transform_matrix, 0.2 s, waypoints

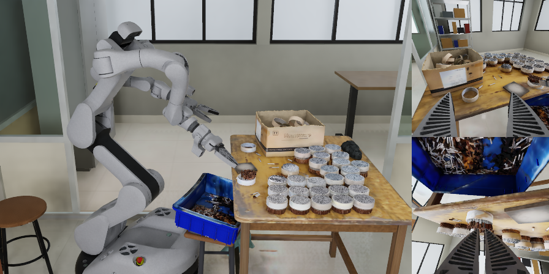R 541 -35 68, 82 -16 -54, 11 99 -12, 9. L 336 269 183, 93 2 -38, 2 -100 -1, 119. Camera 1021 -1732 843, -32 88 -34, 94 34 0
right matrix: -0.555 0.110 0.825 0.541 -0.043 0.986 -0.161 -0.035 -0.831 -0.124 -0.542 0.068; gripper: 0.009
left matrix: 0.379 0.016 0.925 0.336 -0.007 -1.000 0.020 0.269 0.925 -0.014 -0.379 0.183; gripper: 0.119

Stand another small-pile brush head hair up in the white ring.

right matrix: -0.527 0.484 0.699 0.574 0.360 0.872 -0.332 -0.066 -0.770 0.077 -0.633 0.101; gripper: 0.000
